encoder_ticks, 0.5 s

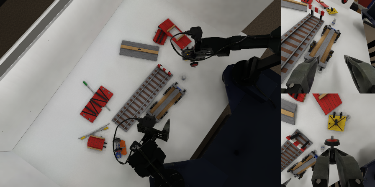R joints 18 -11 53 -6 47 68, 226 -231 127, 6 -5 -100, -70 -72 0, 7. L joints -12 22 66 76 -56 -25, 185 85 68, 4 -83 -56, -91 -26 32, 69. Camera 177 251 1280, 13 -17 -98, -80 -60 0
2249,1922,2645,1976,2583,2816,7,1910,2302,2797,2908,1415,1768,69

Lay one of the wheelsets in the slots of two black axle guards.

2429,1956,2601,1947,2587,2892,0,1910,2302,2797,2908,1415,1768,69
